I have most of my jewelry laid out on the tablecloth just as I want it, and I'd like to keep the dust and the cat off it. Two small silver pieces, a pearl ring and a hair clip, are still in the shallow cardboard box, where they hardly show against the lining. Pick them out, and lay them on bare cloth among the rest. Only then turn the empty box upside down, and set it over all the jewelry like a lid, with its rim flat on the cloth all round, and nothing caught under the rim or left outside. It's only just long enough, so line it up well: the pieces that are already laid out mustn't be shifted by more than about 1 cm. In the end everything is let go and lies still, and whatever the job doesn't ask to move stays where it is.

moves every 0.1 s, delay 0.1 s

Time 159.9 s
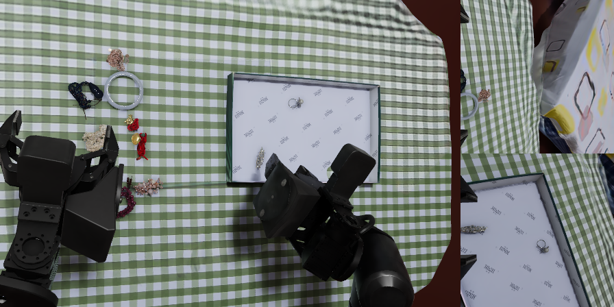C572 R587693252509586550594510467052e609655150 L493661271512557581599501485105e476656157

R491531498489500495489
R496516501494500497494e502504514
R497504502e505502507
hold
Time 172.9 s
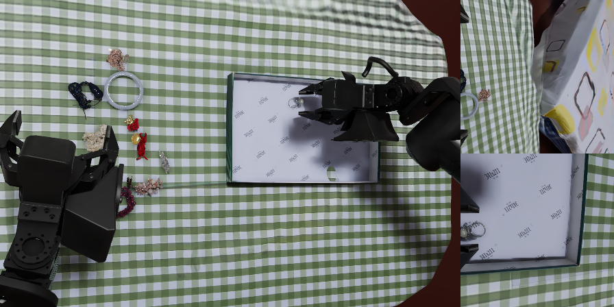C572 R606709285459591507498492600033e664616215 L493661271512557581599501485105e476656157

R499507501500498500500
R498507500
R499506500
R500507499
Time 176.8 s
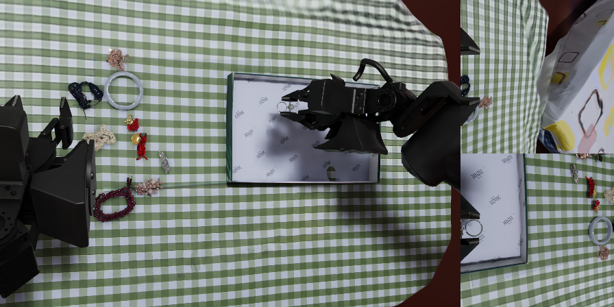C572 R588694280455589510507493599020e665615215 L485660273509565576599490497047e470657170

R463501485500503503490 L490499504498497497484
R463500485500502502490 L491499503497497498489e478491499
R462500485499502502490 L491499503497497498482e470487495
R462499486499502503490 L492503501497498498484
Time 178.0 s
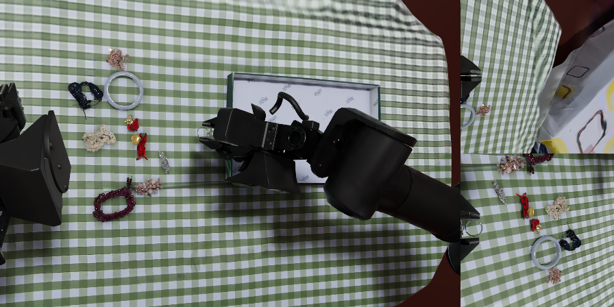C572 R549695267450585515519494598020e645634220 L476659275507571571598481509000e451647171

R464500485499502502490
R463500486499503503490
R464501486499503503490e469520492
R479501490
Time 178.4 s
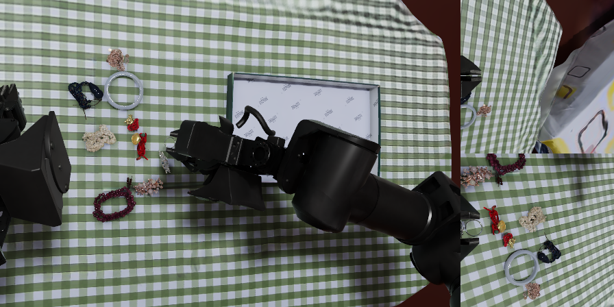C572 R535695262448584516523495597020e634641220 L477659275508571570598481508000e450646170

R478500490499501502490 Le494495498
R472501491499503502490 Le494495498
R463500485499503502490
R465504485499503502490
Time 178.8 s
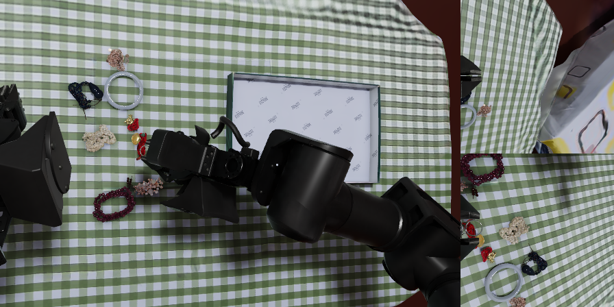C572 R524696258447583517526496597020e624646217 L477659275508571570598481508000e449645170

R464506485499503503490
R468509487498503502490e476506495
R479518490498502502490e489503496
R492525497500502502490
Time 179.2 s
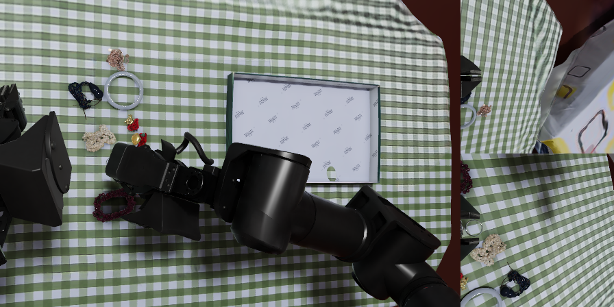C572 R511698253445581519530498595020e613650214 L477659275508571570598481508000e449645170

R499527498500503500490
R500519496
R499513497
R499512499499500501490e503498502
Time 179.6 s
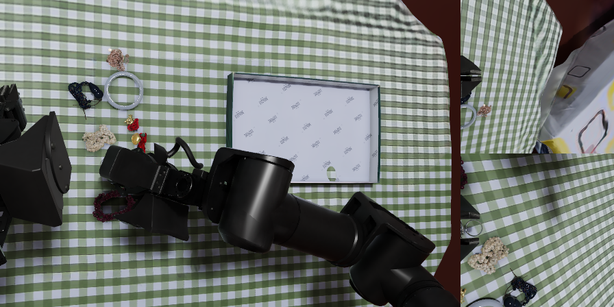C572 R509707253445581521533498594020e613651212 L477659275508571570598481508000e449645170

R500513498e504498503
R502509501
R501506501
R500506501
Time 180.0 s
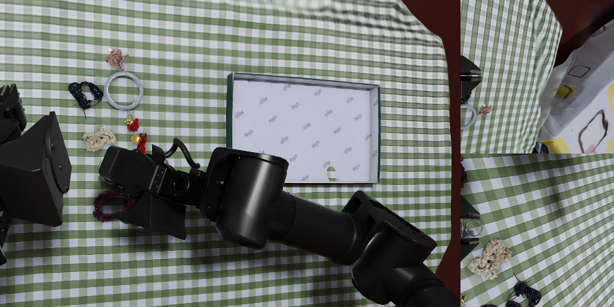C572 R509710252444581520533500594020e613651212 L477659275508571570598481508000e449645170

R501507501
R501507500
R500507500
R500506499
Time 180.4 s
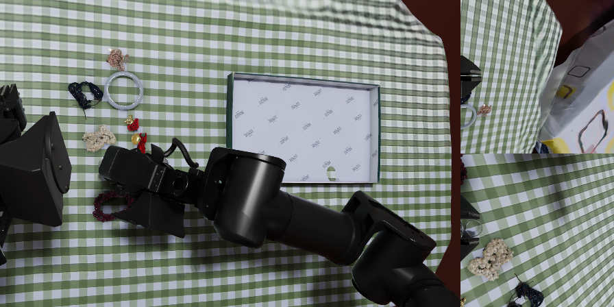C572 R509713253444581520533500594020e613651212 L477659275508571570598481508000e449645170

R500503499500500500514e503498504
R500501499500500501512e503498504
R501500502501500500509
hold
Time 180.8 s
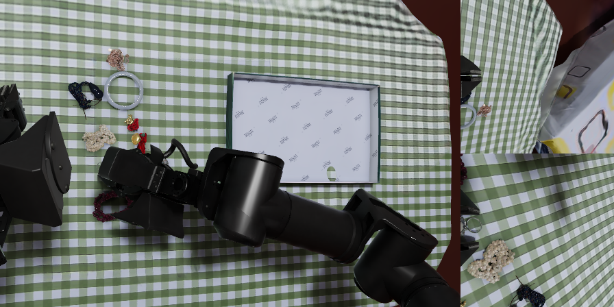C572 R509714252444580520533500594029e614650213 L477659275508571570598481508000e449645170

hold
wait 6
R500487500
R500474499
R499457502506492499500 L505502500499499499500
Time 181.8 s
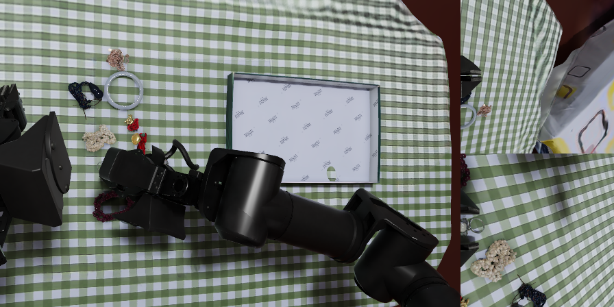C572 R510711252445581520533499594030e614649215 L477659275508571570598481508000e449645170

R501449503511485497500 L509504501497498498500
R518458507514481496496 L516506502496497496500
R535472510515479496500 L518507503496495495500
R551489514513484495495 L524509502495495494500
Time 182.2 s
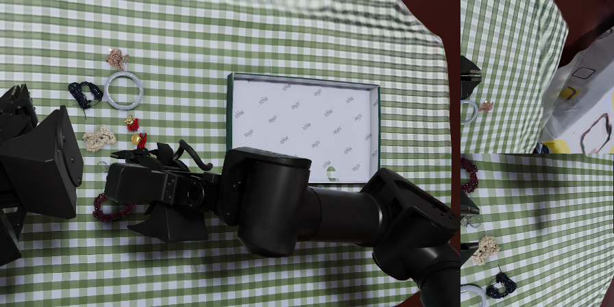C572 R513695252444580519511485598029e621642223 L481661276507573568597479514000e450646172

R554496514510489496500 L527510503493494494500
R553500512500505500500 L529511503493494493500e506504513
R550500511491519504500 L530511504494494493500e504503512
R547499509488523506495 L528512502493494494500
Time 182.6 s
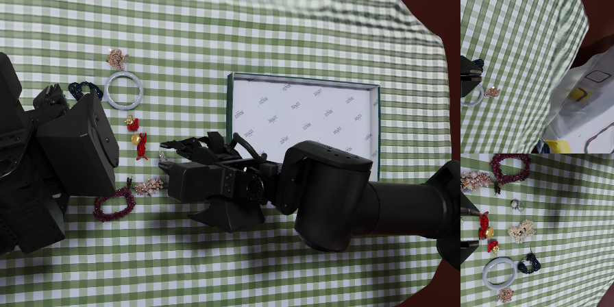C572 R534693258445580522507478597025e641632224 L491665277507578562593472525000e454650177

R547500510488524506495 L529511503493494494500
R547500510488524506495 L529511503493494493500
R548500510488524506500 L529511503493494493500e508503514
R548500511488524506500 L528511504493493494500e504501514
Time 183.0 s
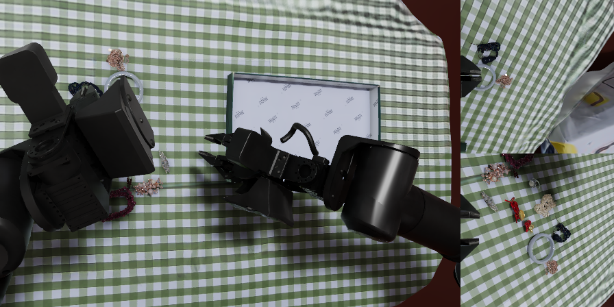C572 R553692261446580527541497591020e653635210 L502669278509583554587466537000e461653182

R548501511489524506500e518503463 L527511503493494495500
R550502511489525506500e515502464 L530511503493494493500
R550502509488525506500 L528511503493493494500
R551502511488524505494 L527512502493494495500e493492521
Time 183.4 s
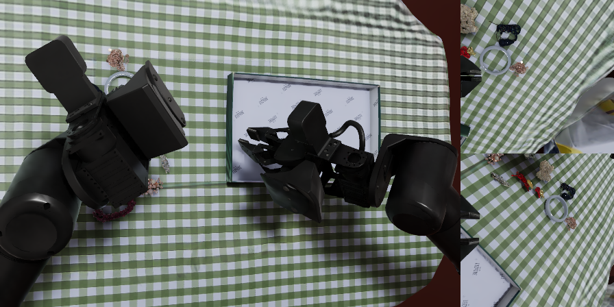C572 R571692265448580532568516571020e660635197 L514674279512588547579463549000e463653188

R550502511488524505494 L528512502493495494500
R550501511488524505494 L529511502493494494500
R550501511489524506500 L529511502493493494500e505496521
R551501512489524505500e504499481 L528511502493494495500
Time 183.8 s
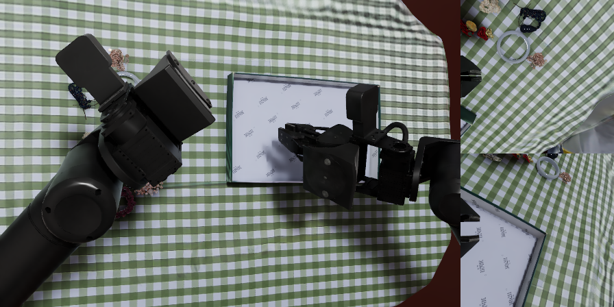C572 R590692269453581534585533541013e665633188 L525678280515591539569462561000e464652195

R552503510488524505500e502501484 L528512503493494494500
R549501511488524506500 L529511503493494494500
R550501511488524505500 L528511502493494494500e518501514
R550500511489524505500 L528510503493494494500
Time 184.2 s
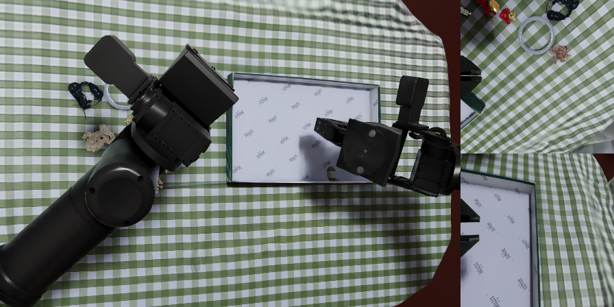C572 R612692273458584535589545499013e666631183 L538683281521593531559463572000e472653201

R550501510489524505500 L528511503493493494500
R550501509488524506495 L528511503493493494500
R550501510488524506495 L527511503493493494500e515497515
R550501511489524505500 L526512504493493494500e511495517
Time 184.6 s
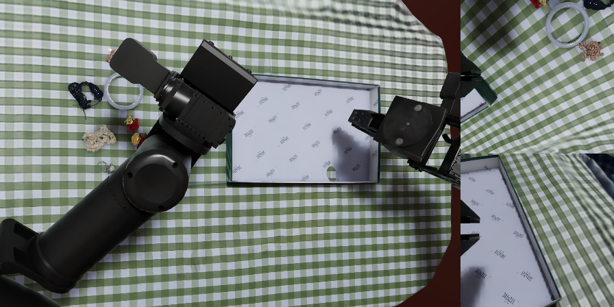C572 R629692276462586534580549466009e668629181 L548687282526593525548465580000e480654204

R549500511489524505500 L525513503493494494500
R548500511489524505500 L523518501492493493500
R548500511489524505500 L518522502491492493500
R540507509489523505494 L510523501492492494500e503497507
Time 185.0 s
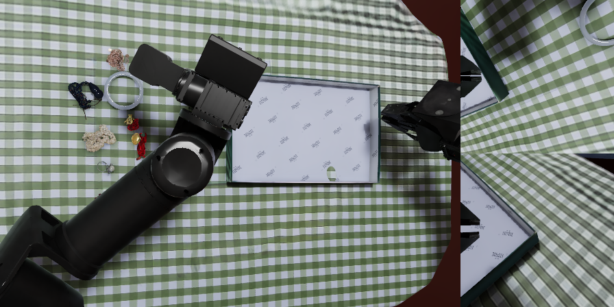C572 R650693280467589531555545430006e669628183 L559694283534593517535471589000e486653208

R532515508489523505494 L505521501494493495500e496495509
R516524504490521506500e486517506 L501517501496496497500
R507528502492518505500e484520505 L501514499496498498500
R501516502496510503500 L500507500497499499500
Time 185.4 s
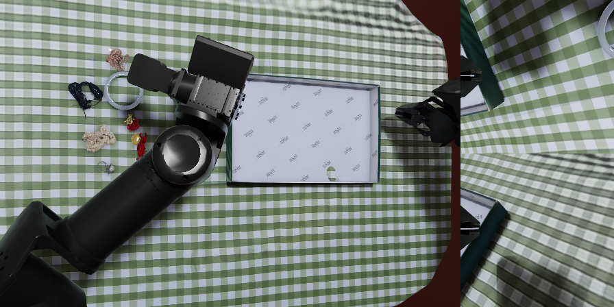C572 R659700282469591527531537412000e666631185 L560701283537592514528475593000e486653210

R501503502499503501500 Le496497504
R501498502 Le496497504
hold
hold
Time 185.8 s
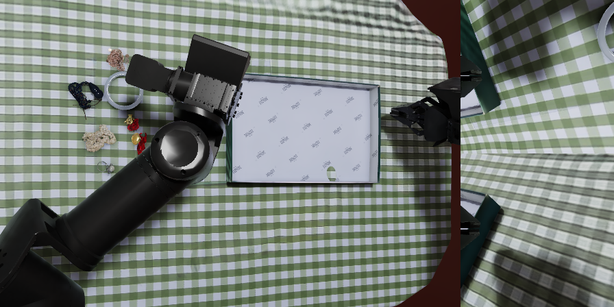C572 R659702282469591527526535410000e664634186 L560702283538592513527476593000e486652211

hold
R500511501 L501511501
R499521501 L501521502
R497518500 L499518499
R497514501 L500515499e494497505
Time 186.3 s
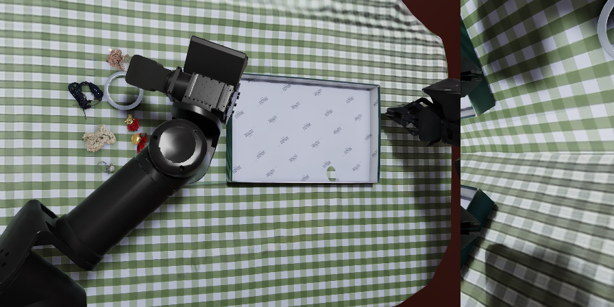C572 R659707282469591527525535410000e663635188 L560707284538592513527476593000e486652211

R498514502 L501515500e494495507
R497515500 L497516501
R498510500 L498512500
R495505501 L503506500
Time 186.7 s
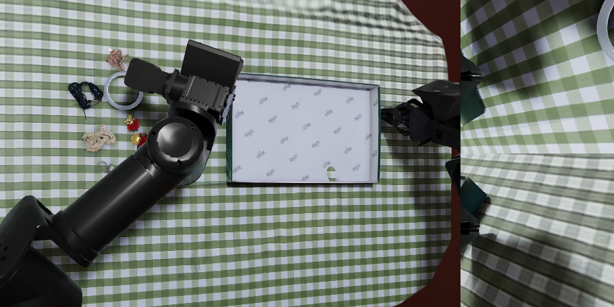C572 R658713283469591527525535410000e661636189 L560712284538592513527476593000e485651212

R493503501 L507503499
R492502500 L508502500e500496507
R493502499 L506502500e498495508
R492502499 L504501501
